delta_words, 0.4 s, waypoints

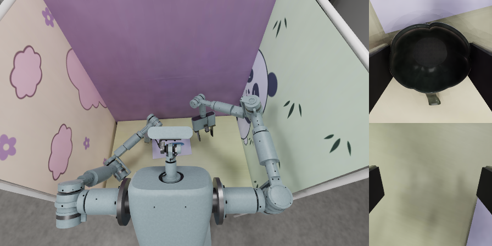R 151 1206 578, 15 90 -40, -93 -1 -37, 88. L -266 1308 620, -21 98 2, -11 0 -99, 66. Camera 1332, 0 87 49, 100 0 0

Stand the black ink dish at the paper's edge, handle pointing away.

R right 0 L up 5 near 1 open 22
